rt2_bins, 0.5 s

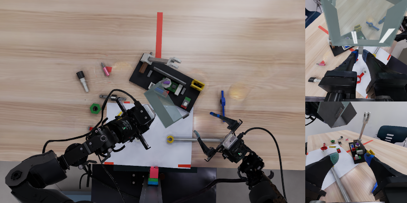R 239 -141 108, 63 77 -4, 77 -63 -1, 69. L 260 23 170, 42 -62 -66, -82 -57 2, 10. Camera 222 20 1209, 7 0 -100, 4 -100 0

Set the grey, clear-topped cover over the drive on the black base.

0 129 127 128 128 127 128 64 135 129 105 173 166 175 255
